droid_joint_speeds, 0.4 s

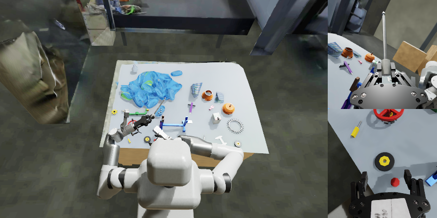R joints 46 36 -85 -118 71 31 -28, 321 99 74, 37 69 -63, 84 -54 -10, 67. L joints 7 25 -3 -108 -54 28 -53, 403 104 267, 45 -86 22, -83 -31 47, 16. Camera -122 19 1243, 51 1 -86, 3 -100 1

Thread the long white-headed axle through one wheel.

[0.06, -0.15, -0.04, 0.08, 0.01, 0.17, -0.10, 0.03, 0.00, 0.00, 0.00, 0.00, 0.00, 0.00, 0.00, 0.93]
